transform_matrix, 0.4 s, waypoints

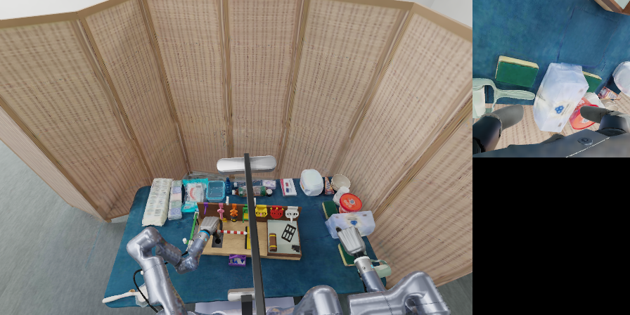R 309 -471 246, 39 -18 -90, 88 37 30, 63, tips -15 88 131, -23 144 135, -28 81 85, -45 82 78, -63 85 73. L 421 100 145, -3 -52 -85, 99 -13 4, 13, tips -6 95 114, 14 113 144, 16 84 79, 34 90 74, 51 88 66. Camera -105 22 1252, 69 -2 -73, -5 -100 -2
right matrix: -0.283 0.877 0.388 0.309 0.909 0.374 -0.183 -0.471 -0.306 0.301 -0.903 0.246; gripper: 0.063; thumb: -0.015 0.088 0.131; index: -0.023 0.144 0.135; middle: -0.028 0.081 0.085; ring: -0.045 0.082 0.078; little: -0.063 0.085 0.073
left matrix: 0.136 0.990 -0.035 0.421 0.843 -0.134 -0.521 0.100 -0.521 0.041 -0.853 0.145; gripper: 0.013; thumb: -0.006 0.095 0.114; index: 0.014 0.113 0.144; middle: 0.016 0.084 0.079; ring: 0.034 0.090 0.074; little: 0.051 0.088 0.066

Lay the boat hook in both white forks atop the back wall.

right matrix: -0.284 0.876 0.390 0.309 0.909 0.376 -0.182 -0.471 -0.306 0.302 -0.903 0.246; gripper: 0.069; index: -0.023 0.143 0.135; middle: -0.028 0.082 0.085
left matrix: 0.170 0.985 0.002 0.459 0.838 -0.143 -0.526 0.089 -0.518 0.091 -0.850 0.230; gripper: 0.000
